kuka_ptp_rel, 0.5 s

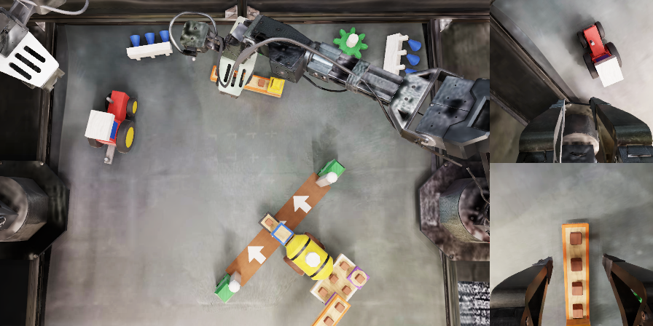R joints -32 40 -22 5 59 -18, 292 29 38, 5 24 -97, 96 -26 -1, 52. L joints 55 -18 16 0 91 -2, 214 322 241, 1 -1 -100, -57 -82 1, 27. Camera -6 -8 861, 12 1 -99, 0 -100 -1

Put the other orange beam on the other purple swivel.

R: PTP_REL {A1 0.03, A2 1.79, A3 -0.70, A4 -0.09, A5 -0.70, A6 0.18}
R: GRIP(53.3)
L: PTP_REL {A1 0.00, A2 0.06, A3 -0.05, A4 0.00, A5 -0.01, A6 0.00}
L: GRIP(27.5)
